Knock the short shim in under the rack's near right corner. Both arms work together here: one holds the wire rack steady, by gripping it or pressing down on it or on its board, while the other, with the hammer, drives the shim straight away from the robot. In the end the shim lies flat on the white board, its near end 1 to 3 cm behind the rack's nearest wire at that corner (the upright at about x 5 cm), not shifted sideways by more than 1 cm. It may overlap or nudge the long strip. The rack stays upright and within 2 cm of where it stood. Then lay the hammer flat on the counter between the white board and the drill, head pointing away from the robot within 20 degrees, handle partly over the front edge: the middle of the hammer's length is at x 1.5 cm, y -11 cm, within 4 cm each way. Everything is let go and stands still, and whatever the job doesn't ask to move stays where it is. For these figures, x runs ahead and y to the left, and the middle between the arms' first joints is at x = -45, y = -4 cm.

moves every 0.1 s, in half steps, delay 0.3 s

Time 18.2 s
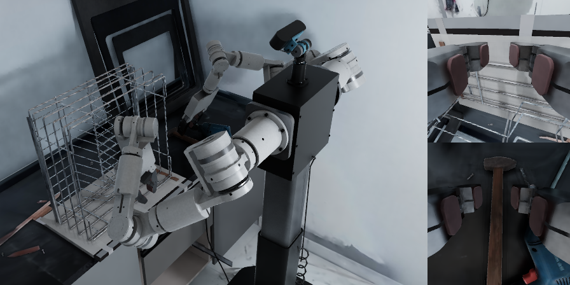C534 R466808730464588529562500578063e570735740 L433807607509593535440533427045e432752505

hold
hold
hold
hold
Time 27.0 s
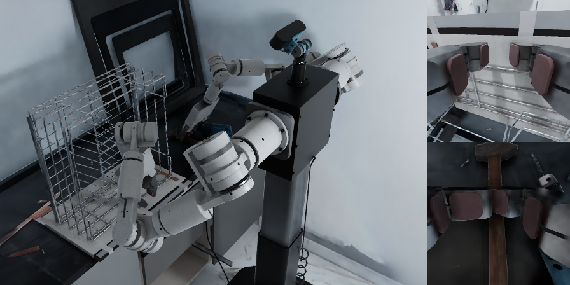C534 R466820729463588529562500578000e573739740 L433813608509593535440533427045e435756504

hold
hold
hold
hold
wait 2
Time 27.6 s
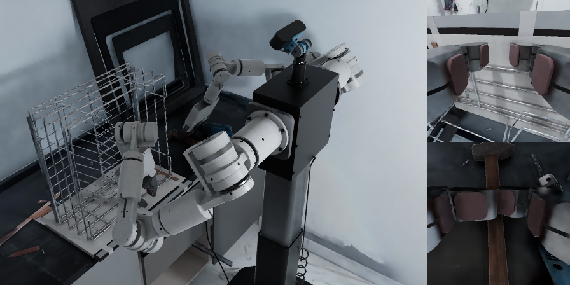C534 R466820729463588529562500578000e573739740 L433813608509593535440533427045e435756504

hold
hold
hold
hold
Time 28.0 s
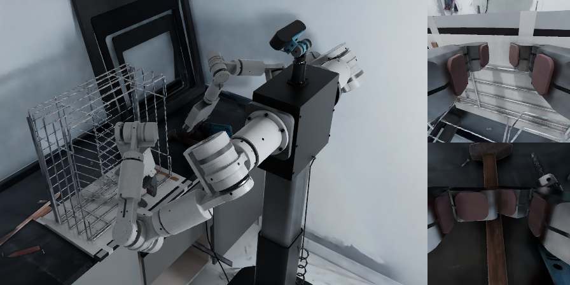C534 R466820729463588529562500578000e573739740 L433813608509593535440533427045e435756504

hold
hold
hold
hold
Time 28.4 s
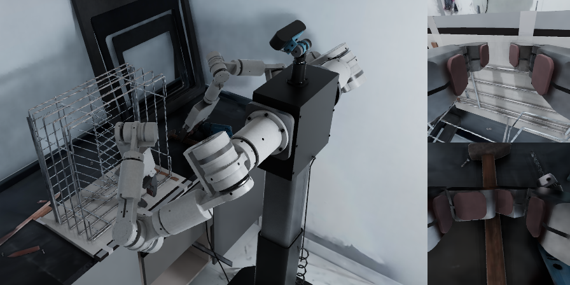C534 R466820729463588529562500578000e573739740 L433813608509593535440533427045e435756504

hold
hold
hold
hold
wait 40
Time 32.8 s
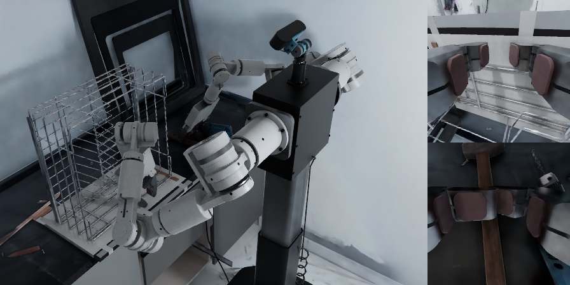C534 R466820728463588529562500578000e573738741 L433813608509593535440533427045e435756504

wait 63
R500488500
R500476500
R495462489500494500540
R489450481500490500540
R489454481500488500539
R489464478501488502517
R493480488501494502505
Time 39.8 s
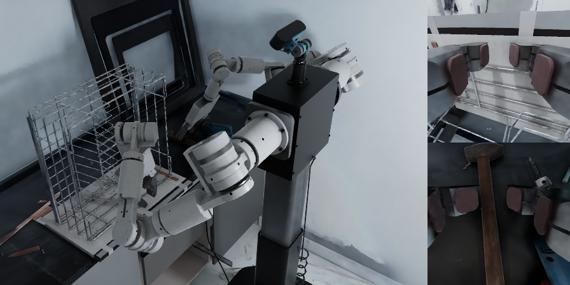C534 R466816727463588528560500580031e572737741 L433813608509593535440533427045e435756504

R498494497
hold
hold
hold
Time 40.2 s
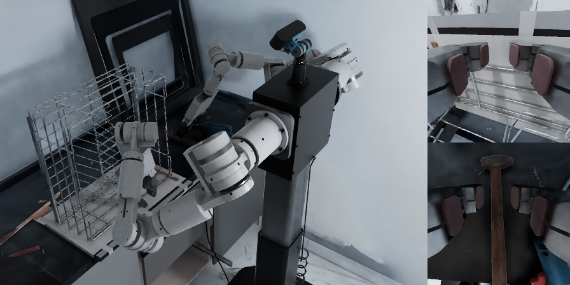C534 R464809724460588526555500583056e571733741 L433813608509593535440533427045e435756504

hold
hold
hold
hold
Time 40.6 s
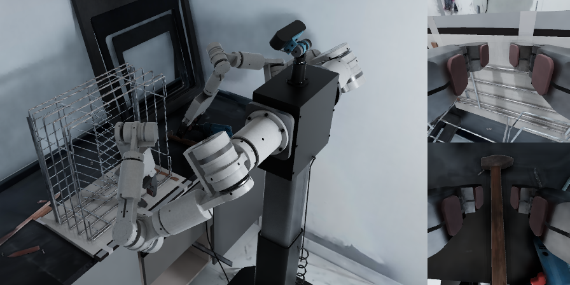C534 R464809724460588526555500583057e571733741 L433813608509593535440533427045e435756504

hold
hold
hold
hold
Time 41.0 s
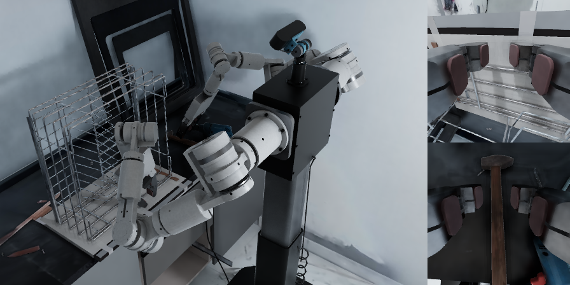C534 R464809724460588526555500583058e571733741 L433813608509593535440533427045e435756504

hold
hold
hold
hold
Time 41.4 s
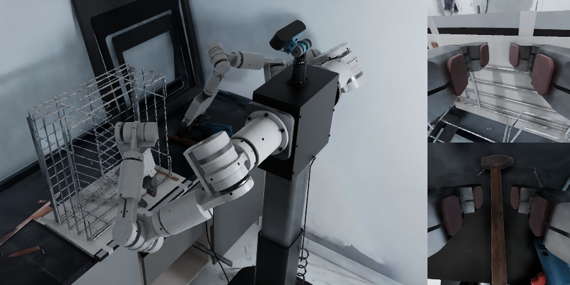C534 R464809724460588526555500583057e571733741 L433813608509593535440533427045e435756504

hold
hold
hold
hold
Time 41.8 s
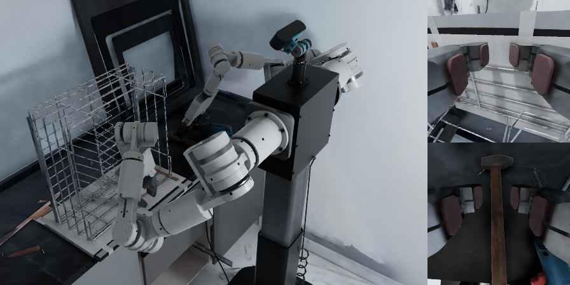C534 R464809724460588526555500583059e571733741 L433813608509593535440533427045e435756504

hold
hold
hold
hold
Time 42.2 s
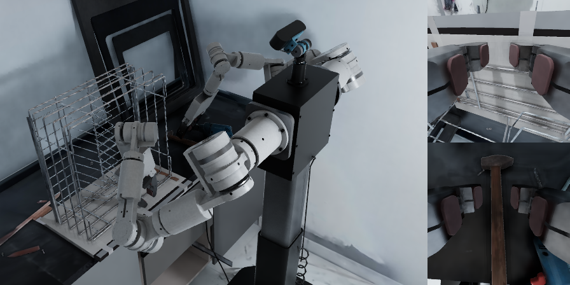C534 R464809724460588526555500583059e571733741 L433813608509593535440533427045e435756504

hold
hold
hold
hold
